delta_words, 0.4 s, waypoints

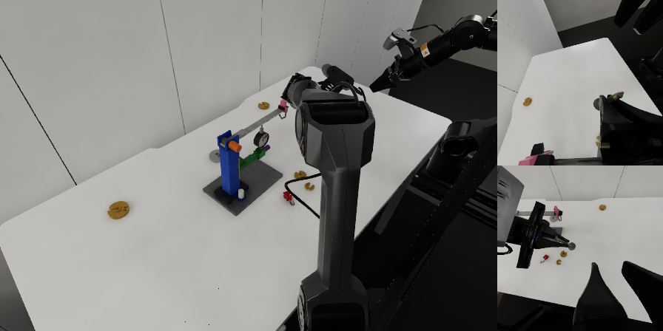R 347 406 737, -56 76 33, 60 9 79, 39. L 231 468 708, 55 59 59, 62 18 -76, 7. Camera 686, 0 69 72, 100 0 0

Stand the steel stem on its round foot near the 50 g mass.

R right 0 tipaway 0 open 1 L right 25 down 115 near 21 tipnear 11 cw 3 close 7
